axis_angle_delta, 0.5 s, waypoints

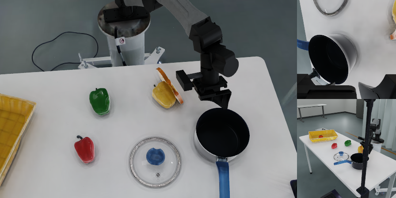R 556 250 107, 49 3 -87, -87 -3 -49, 58. Camera 973 -88 971, -48 10 -87, 18 98 1

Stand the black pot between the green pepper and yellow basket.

position: 1.7 -0.1 -5.2; rotation: -0.18 0.98 0.06 2.3; gripper: 5.8
